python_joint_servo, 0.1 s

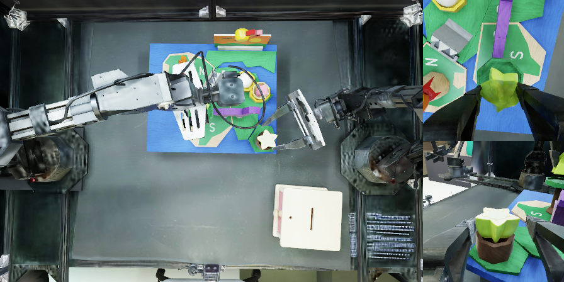R joints -51 14 63 -76 -93 8, 57 -146 142, -44 89 9, 90 43 7, 56. L joints 15 11 -8 -1 73 5, 120 28 200, 4 -23 -97, -99 -16 -1, 35. Camera 6 -14 861, 5 2 -100, 0 -100 -2
right.servo_j([-0.897, 0.251, 1.102, -1.328, -1.624, 0.137])
right.gripper.move(0.056)
left.servo_j([0.256, 0.189, -0.137, -0.009, 1.272, 0.094])
left.gripper.move(0.035)

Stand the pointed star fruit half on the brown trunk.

right.servo_j([-1.053, 0.147, 1.127, -1.474, -1.650, 0.227])
left.gripper.move(0.000)
